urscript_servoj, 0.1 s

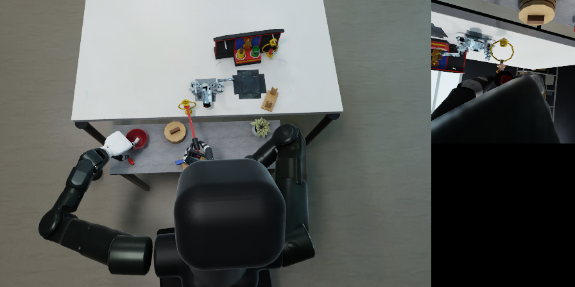R joints -73 -22 105 -37 -110 -9 69, 365 40 152, 87 15 -47, -24 96 -13, 21, tips -32 64 206, -23 102 200, -28 70 135, -50 80 129, -71 91 124. L joints -23 57 -29 1 48 -26 -28, 392 325 3, 6 -18 -98, 84 -52 15, 29, tips 12 59 214, 7 108 209, 19 64 148, 41 72 143, 64 83 142. Camera 33 -11 1188, 30 -2 -95, -6 -100 0
servoj([-1.2776, -0.3923, 1.8275, -0.6512, -1.9200, -0.1491, 1.2052]) # right
rq_move(200) # right
set_thumb([-0.032, 0.064, 0.206]) # right
set_index([-0.023, 0.102, 0.200]) # right
set_middle([-0.028, 0.070, 0.135]) # right
set_ring([-0.050, 0.080, 0.129]) # right
set_little([-0.071, 0.091, 0.124]) # right
servoj([-0.4002, 1.0007, -0.5098, 0.0236, 0.8350, -0.4502, -0.4889]) # left
rq_move(178) # left
set_thumb([0.012, 0.059, 0.214]) # left
set_index([0.007, 0.108, 0.209]) # left
set_middle([0.019, 0.064, 0.148]) # left
set_ring([0.041, 0.072, 0.143]) # left
set_little([0.064, 0.083, 0.142]) # left

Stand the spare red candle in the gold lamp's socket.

rq_move(255) # right
set_thumb([-0.031, 0.064, 0.206]) # right
servoj([-0.5691, 1.1331, -0.8457, 0.0436, 0.8391, -0.4525, -0.2974]) # left
rq_move(159) # left
